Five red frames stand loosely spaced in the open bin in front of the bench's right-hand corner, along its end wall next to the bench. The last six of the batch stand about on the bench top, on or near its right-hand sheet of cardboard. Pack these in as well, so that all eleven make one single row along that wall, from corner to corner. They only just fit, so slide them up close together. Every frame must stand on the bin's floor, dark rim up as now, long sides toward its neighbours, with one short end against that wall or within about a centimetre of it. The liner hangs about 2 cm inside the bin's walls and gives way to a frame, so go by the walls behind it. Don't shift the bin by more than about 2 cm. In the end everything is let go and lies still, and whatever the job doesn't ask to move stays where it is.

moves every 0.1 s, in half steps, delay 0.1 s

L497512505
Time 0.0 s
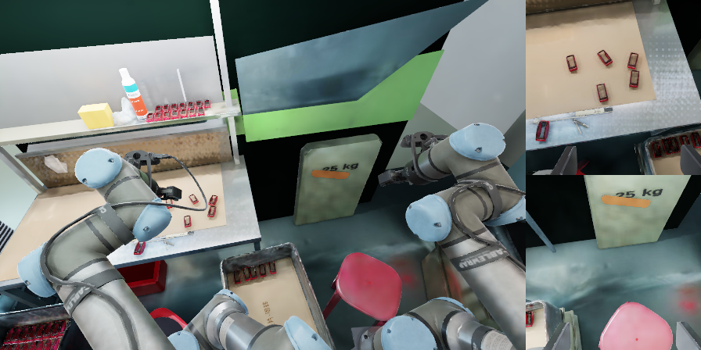C545 R602645383498588548600499505088 L419646371497587549600500505087

L495526512500498500500
L489560528500494500495
L486584539500492500495
L482614553500490500491
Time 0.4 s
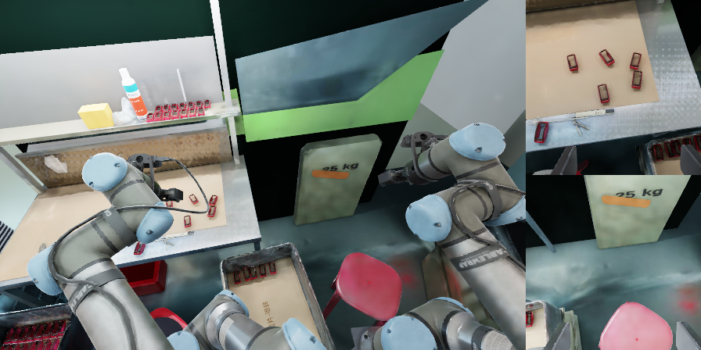C545 R602645383498588548600499505088 L418653374496587549600501507085

L477626559500490500495
L477636563500490500491
L477636563500490500495
L478636562499488498491
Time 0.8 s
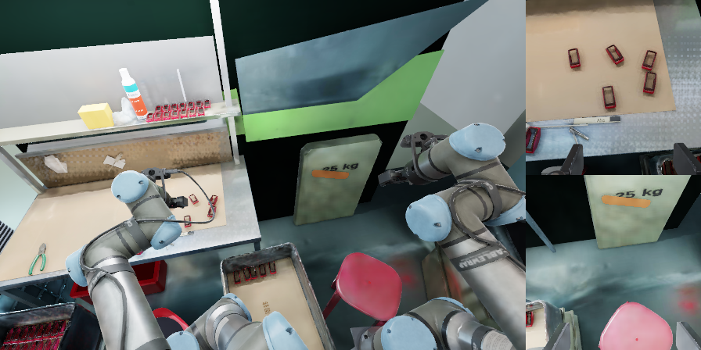C545 R602645383498588548600499505088 L414675385493587549599501513075

L476638561499488498495
L476636561500488500491
L477636563500490500494
L478636562500488500491
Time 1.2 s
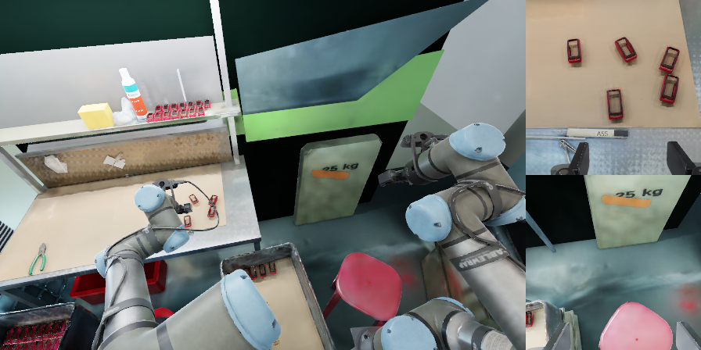C545 R602645383498588548600499505088 L409700396489587548598500521067

L478638562502488499495
L482626553500492500494
L484614546500494500500
L490578530
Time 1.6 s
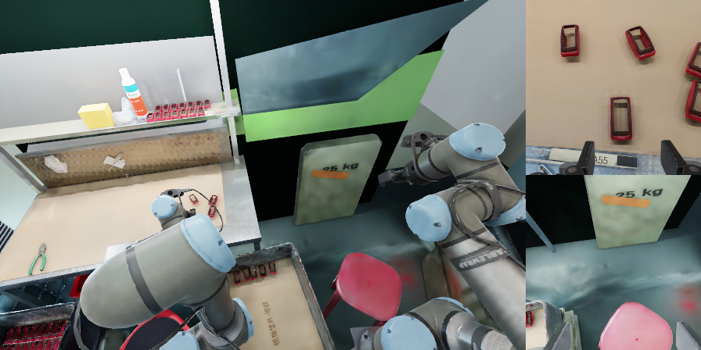C545 R602645383498588548600499505088 L406724407487587548596500527059

L493554521
L496520509
L497510505
hold
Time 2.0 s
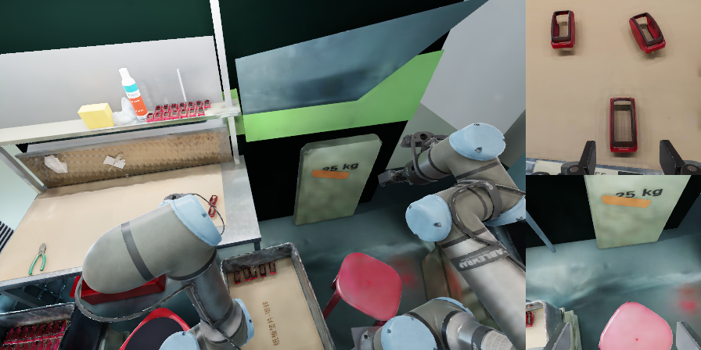C545 R602645383498588548600499505088 L405733410486587548596500528058

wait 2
L498512509
L496526516
L492552529
L488568539
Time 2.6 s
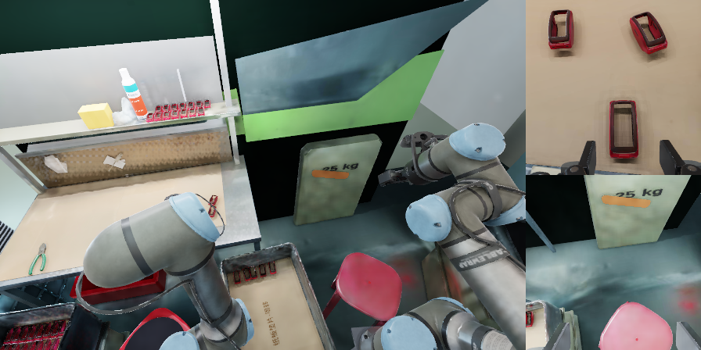C545 R602645383498588548600499505088 L404736412486587548596500528058

L490564536
L493546527
L498522513499500498460
L500510506499500498460
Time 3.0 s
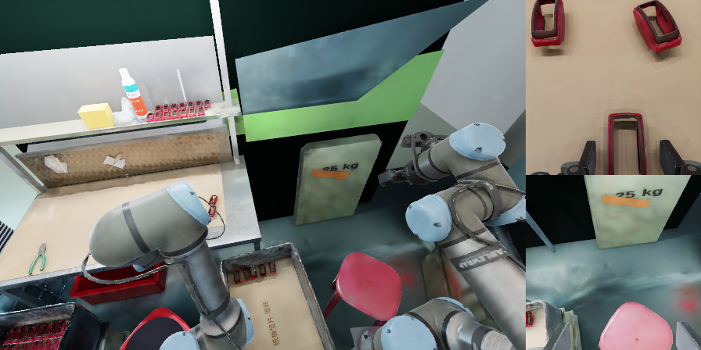C545 R602645383498588548600499505088 L402746417486587548596500528057

L500502500500500500460
L498500501500500500468
L498500501500500500482
L502502499500500500482
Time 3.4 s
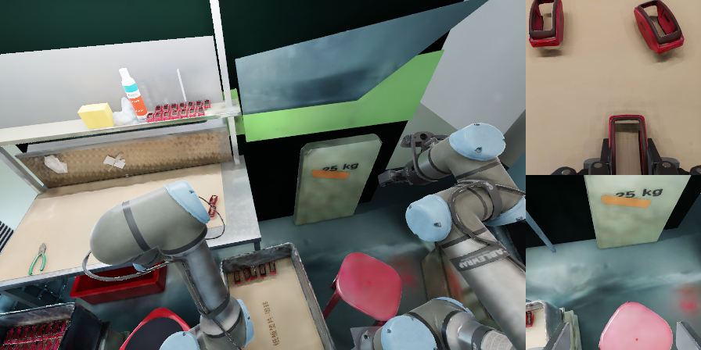C545 R602645383498588548600499505088 L402747418486587548596500528030

L500500500500500500482
L499500498
L501488498
L501472498
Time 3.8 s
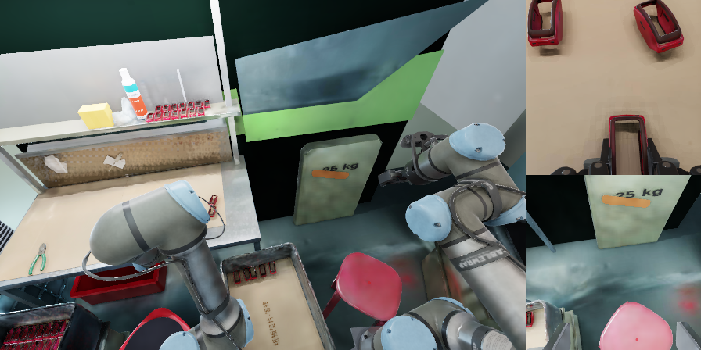C545 R602645383498588548600499505088 L402747418486587548596500528030

L508436491
L515412485
L544414464
L569436445
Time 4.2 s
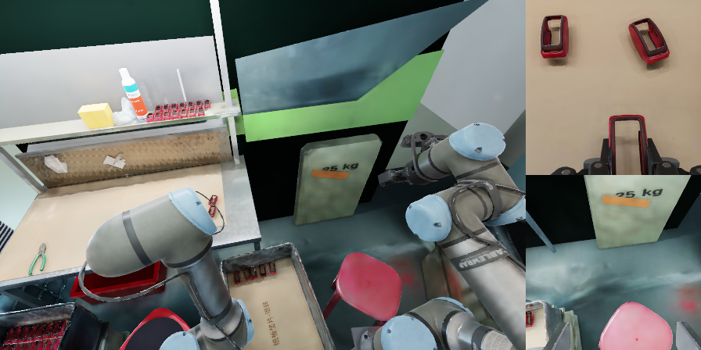C545 R602645383498588548600499505088 L404736416486587548596500528030

L600468421
L612484413
L623498406
L621496409502502499490
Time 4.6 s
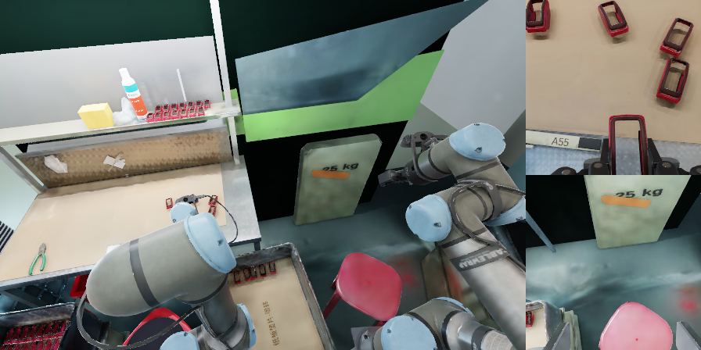C545 R602645383498588548600499505088 L422730402487587548596500528030

L621498407
L621498409
L621500409
L622504411501502502490
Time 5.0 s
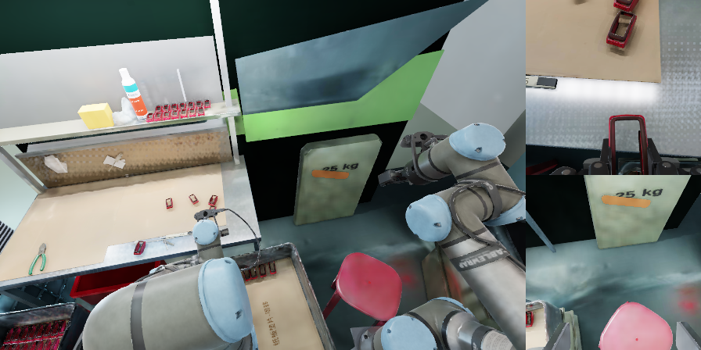C545 R602645383498588548600499505088 L444730385487587548596499527030

L624522418
L626538426
L623564444
L618582455
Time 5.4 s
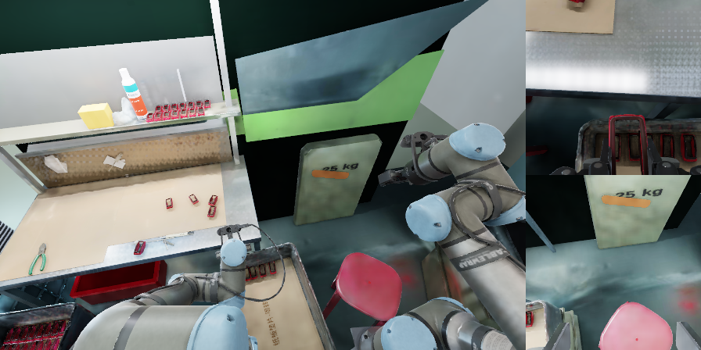C545 R602645383498588548600499505088 L467734370487586549597500526030

L609604475
L604610487500502500490
L590606495
L580596496
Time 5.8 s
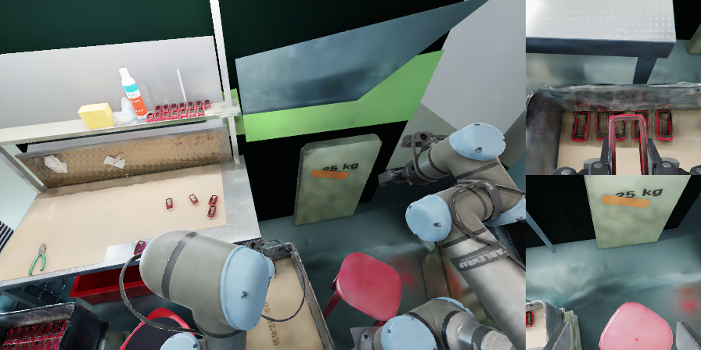C545 R602645383498588548600499505088 L487752366487587548597500525030

L555568497
L537546500
L515518502
L507506502
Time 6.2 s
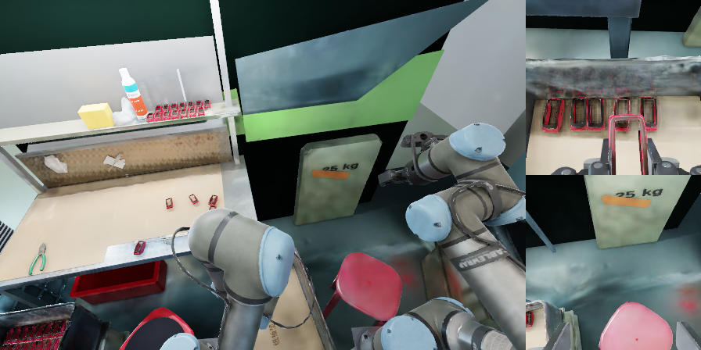C545 R602645383498588548600499505088 L497764365487587548597500525030

hold
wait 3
L509506508501500496490
L517514514
L539534535503500489490
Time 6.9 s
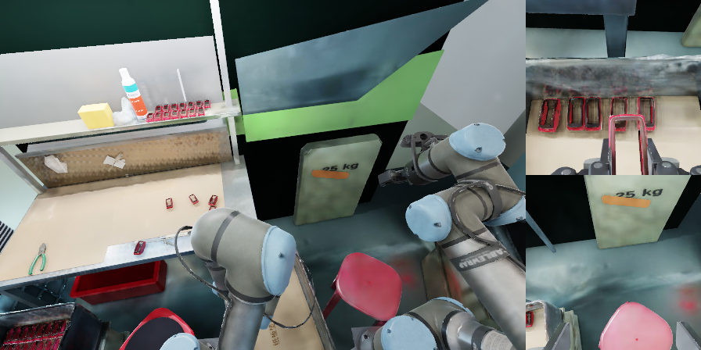C545 R602645383498588548600499505088 L498765366488587549597499525030

L555548547504500484490
L572566561506502477490
L575570566505502476490
L569578565506500477490
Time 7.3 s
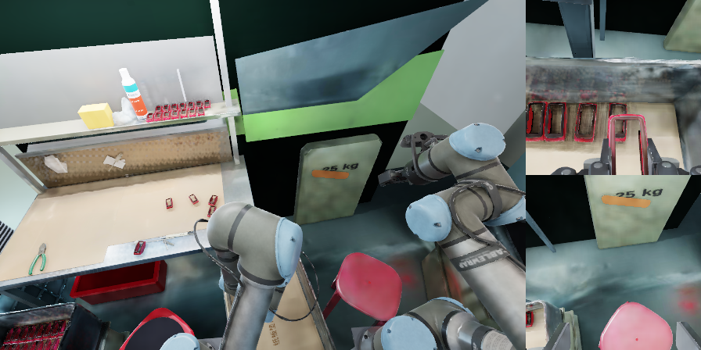C545 R602645383498588548600499505088 L508774375498586551596488524030

L559582562505500480490
L533590549503500489490
L512592540
L498584523
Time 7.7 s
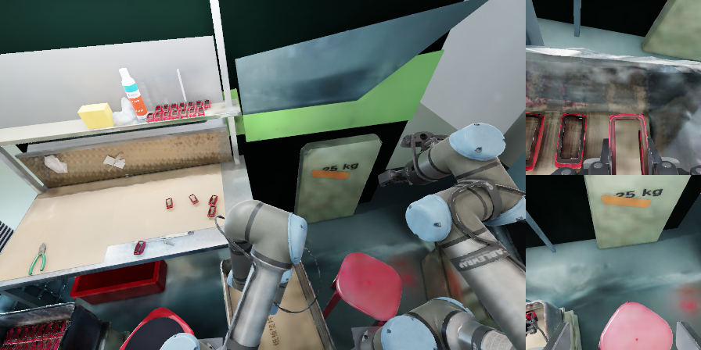C545 R602645383498588548600499505088 L518789385507584554594477524030

L498576513
L497562503499500502490
L492554500498500507490
L476534495494500523490
